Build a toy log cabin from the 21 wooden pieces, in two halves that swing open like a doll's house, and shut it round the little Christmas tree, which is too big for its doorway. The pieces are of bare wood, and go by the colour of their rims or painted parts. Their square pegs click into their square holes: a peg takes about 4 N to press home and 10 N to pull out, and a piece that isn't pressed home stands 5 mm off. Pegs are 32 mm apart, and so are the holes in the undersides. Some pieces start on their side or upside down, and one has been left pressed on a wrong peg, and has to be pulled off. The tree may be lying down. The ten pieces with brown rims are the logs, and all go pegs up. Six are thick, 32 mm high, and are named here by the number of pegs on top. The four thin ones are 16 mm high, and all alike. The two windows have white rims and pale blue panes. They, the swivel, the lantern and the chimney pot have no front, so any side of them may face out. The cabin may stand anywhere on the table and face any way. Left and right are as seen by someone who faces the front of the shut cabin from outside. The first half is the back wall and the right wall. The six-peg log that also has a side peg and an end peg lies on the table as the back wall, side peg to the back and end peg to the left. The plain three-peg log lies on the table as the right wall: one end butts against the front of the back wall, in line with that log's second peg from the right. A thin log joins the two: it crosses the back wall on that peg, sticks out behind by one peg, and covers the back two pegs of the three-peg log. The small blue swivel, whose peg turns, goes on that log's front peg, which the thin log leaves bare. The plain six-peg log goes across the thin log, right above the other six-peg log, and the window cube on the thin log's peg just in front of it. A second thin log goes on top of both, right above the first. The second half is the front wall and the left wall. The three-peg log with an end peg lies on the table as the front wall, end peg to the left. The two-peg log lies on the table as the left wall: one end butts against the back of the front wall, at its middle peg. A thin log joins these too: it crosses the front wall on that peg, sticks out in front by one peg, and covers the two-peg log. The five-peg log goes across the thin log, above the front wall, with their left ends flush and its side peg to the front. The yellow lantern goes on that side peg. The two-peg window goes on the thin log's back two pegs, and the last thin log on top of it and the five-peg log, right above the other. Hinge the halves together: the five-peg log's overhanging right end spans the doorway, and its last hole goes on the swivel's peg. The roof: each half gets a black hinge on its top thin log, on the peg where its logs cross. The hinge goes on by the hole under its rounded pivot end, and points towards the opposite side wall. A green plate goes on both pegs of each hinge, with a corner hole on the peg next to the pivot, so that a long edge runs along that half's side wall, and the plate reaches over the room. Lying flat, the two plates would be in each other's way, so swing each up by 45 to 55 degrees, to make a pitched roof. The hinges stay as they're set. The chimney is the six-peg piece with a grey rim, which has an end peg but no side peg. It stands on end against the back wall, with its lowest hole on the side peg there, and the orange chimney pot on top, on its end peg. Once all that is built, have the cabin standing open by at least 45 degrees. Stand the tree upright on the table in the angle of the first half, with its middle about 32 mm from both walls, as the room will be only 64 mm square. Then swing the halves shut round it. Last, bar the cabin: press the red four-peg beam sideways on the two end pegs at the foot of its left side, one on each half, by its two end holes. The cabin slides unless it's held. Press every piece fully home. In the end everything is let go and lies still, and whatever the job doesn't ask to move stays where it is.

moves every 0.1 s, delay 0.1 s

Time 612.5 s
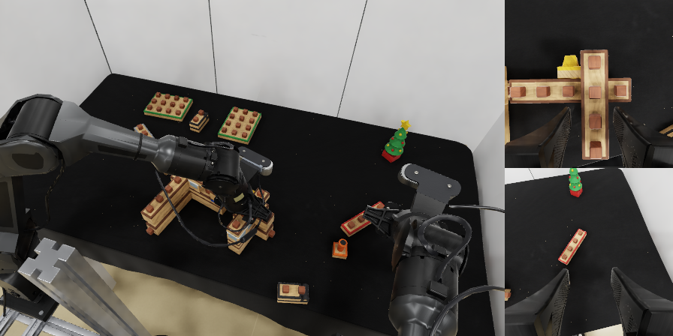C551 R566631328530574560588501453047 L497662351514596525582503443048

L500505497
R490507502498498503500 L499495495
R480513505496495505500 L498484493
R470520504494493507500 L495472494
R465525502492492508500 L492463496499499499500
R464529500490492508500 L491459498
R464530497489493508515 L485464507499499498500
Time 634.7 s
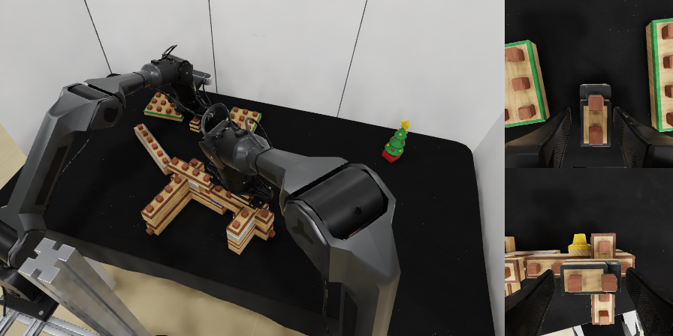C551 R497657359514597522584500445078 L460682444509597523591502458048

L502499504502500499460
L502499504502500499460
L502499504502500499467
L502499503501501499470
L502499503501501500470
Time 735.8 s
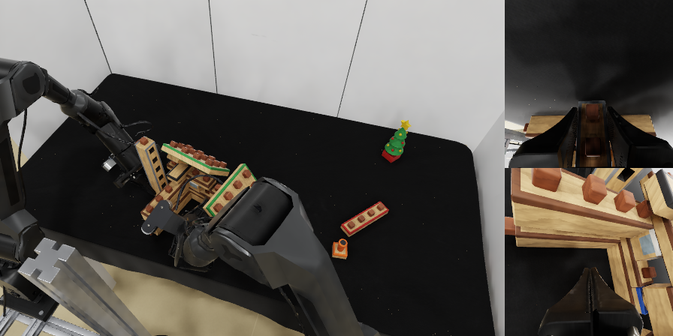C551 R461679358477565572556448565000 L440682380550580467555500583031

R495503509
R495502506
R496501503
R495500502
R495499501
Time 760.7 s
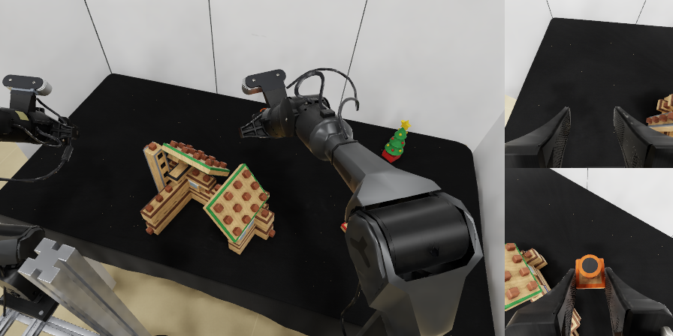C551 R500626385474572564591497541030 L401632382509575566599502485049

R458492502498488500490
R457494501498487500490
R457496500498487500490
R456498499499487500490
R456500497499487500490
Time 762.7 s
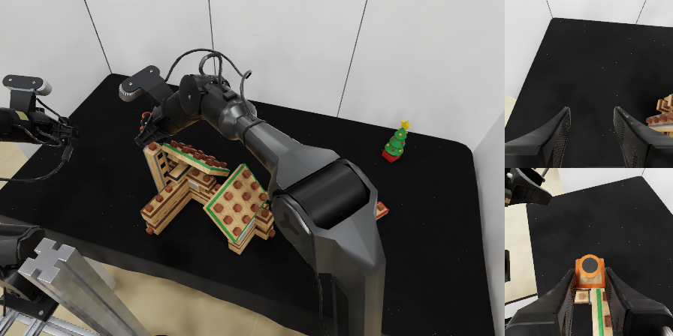C551 R448623375441571539555501583030 L401632382509575566599502485049

R497516502
R497516502500500500490
R498516502
R497516501
R498514501
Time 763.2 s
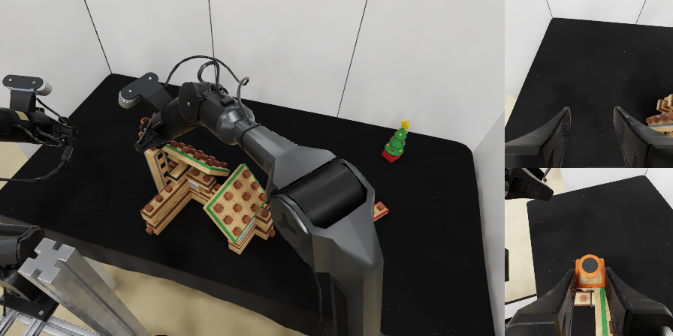C551 R447627374440570538555501584030 L401632382509575566599502485049

R498511502
R499508502
R500507503
R500507503
R500507503
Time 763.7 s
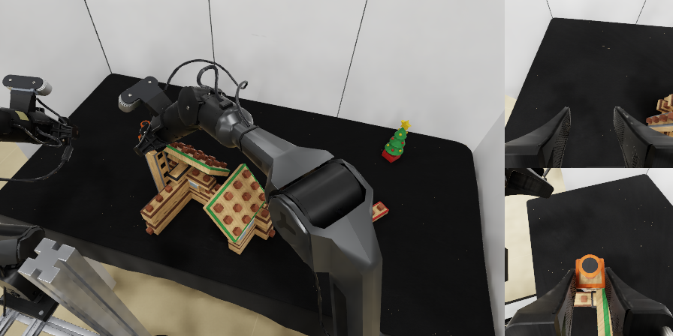C551 R446628374440570538555501584030 L401632382509575566599502485049

R500506502
R500504501
hold
hold
hold
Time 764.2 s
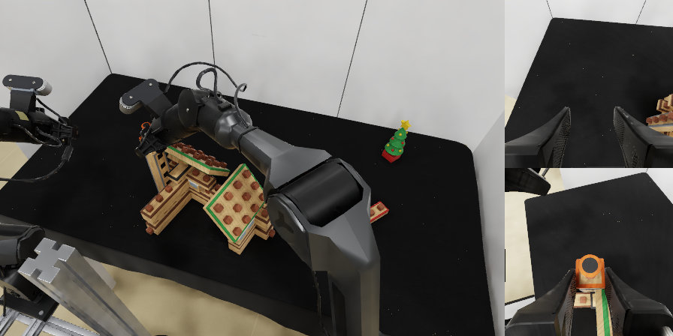C551 R446630375441570539555501583030 L401632382509575566599502485049

R500503500499499499490
R500506500
R500506499
R500504499
R501503500
hold
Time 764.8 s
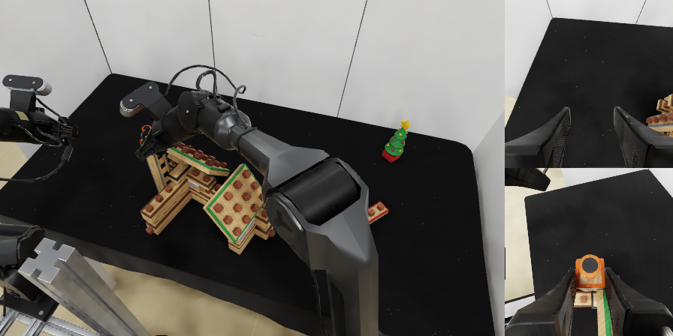C551 R446632375441571537554501584030 L401632382509575566599502485049

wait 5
R500501500
hold
hold
R500501500
R500502500
R500502500
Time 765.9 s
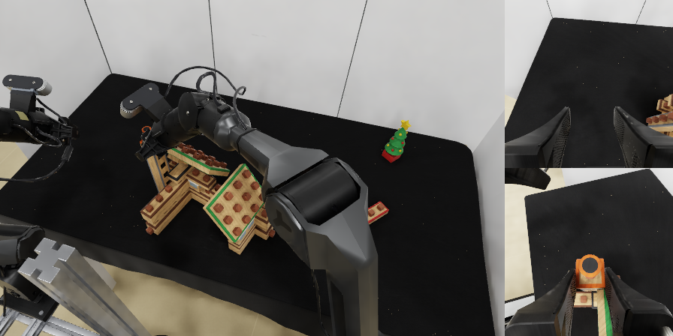C551 R446632375441571538554501584030 L401632382509575566599502485049

R500502500
R500503500
R500503499
R500502499
hold
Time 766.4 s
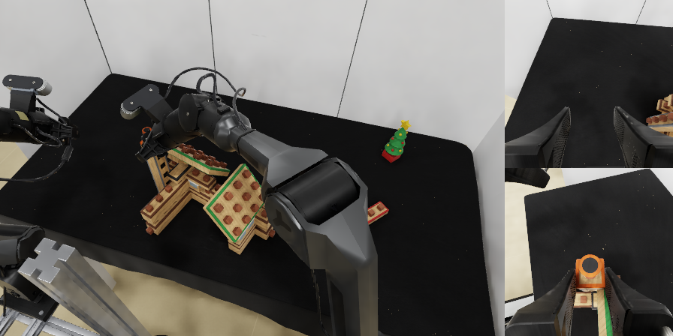C551 R446633375441571537554501584030 L401632382509575566599502485049

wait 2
R500501500
R501502500
R502513497498499498490
R503524493495498495490
R506536489492497493490
R509548484489496490490
R510554481487495489490
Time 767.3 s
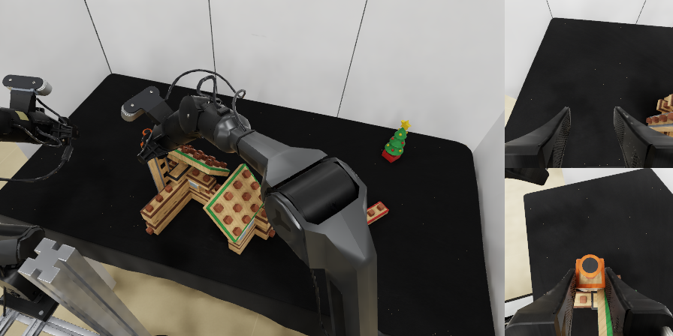C551 R446635375441572537554501584030 L401632382509575566599502485049

R508553485490497492490
R507558488492498494490
R507556488492497493490
R508555487491497491490
R508555486489497490490
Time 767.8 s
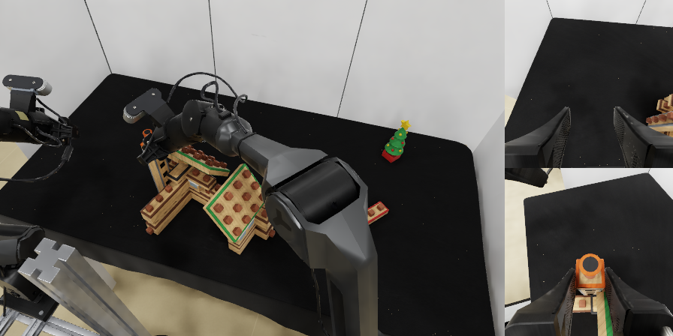C551 R445635375438568539554500584030 L401632382509575566599502485049

R508555485489497490490
R507538487490497491490
R506521489491497491490
R503507494495499495490
R500494500499501499490
R500496501
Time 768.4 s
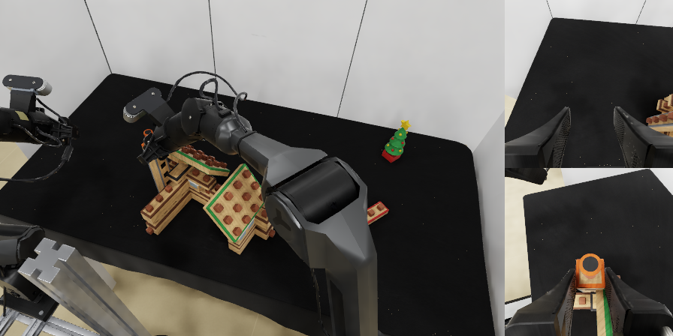C551 R446635375440570538554501584030 L401632382509575566599502485049

R500498500
hold
hold
hold
hold
hold
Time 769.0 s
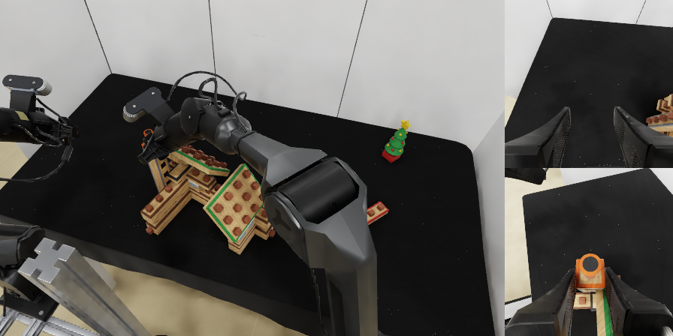C551 R446635375440571538555501584030 L401632382509575566599502485049

hold
hold
hold
R500499499500499500518
R500499499500499500518
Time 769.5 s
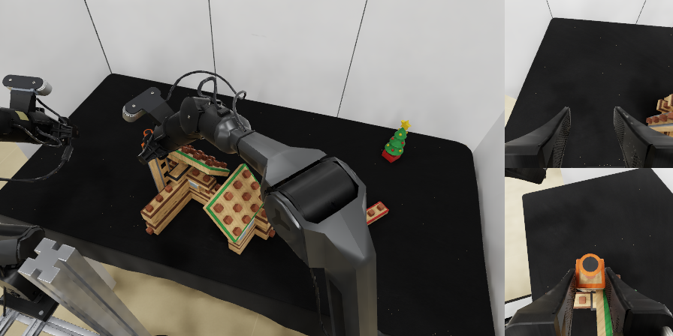C551 R446635375441572537554501584039 L401632382509575566599502485049

R500498500500500500514
R500497502
R500497503
R500498502
R500498502
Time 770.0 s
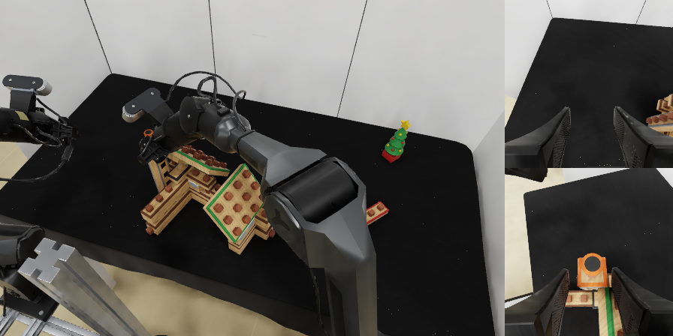C551 R446635374441572536554502584047 L401632382509575566599502485049

R507491498
R513483494
R527475493501502500500
R540473495500504500500
R544484505499506500500
R543495514499508500500
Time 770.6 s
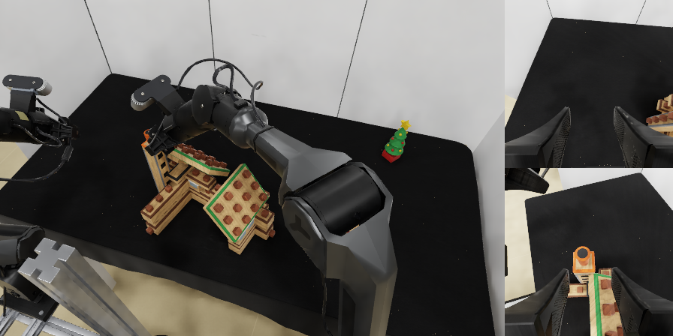C551 R458624375442570542559500581047 L401632382509575566599502485049

R541504520498509499500
R527506513498506499500
R526506513498506500500
R529508516498508500500
R534509520498509501500
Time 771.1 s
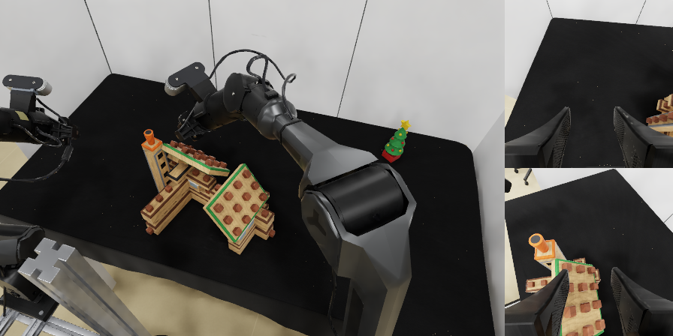C551 R469625383447570547566500575047 L401632382509575566599502485049

R526509515498507501500
R526511515499507501500
R529513518499508500500
R534515521499510500500
R526513517499508500500
